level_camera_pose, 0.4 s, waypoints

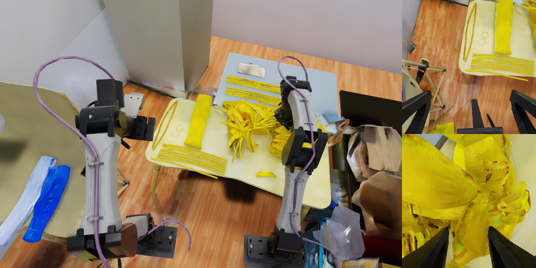R 390 825 528, 27 96 -6, 41 -17 -90, 45. L -189 603 378, 7 87 48, 99 0 -14, 90. Camera 919, 2 86 51, 100 -2 0
R597706382527596494541483410045 L453651344507587548599500486090

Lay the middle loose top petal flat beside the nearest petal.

R597707382526596494541483410026
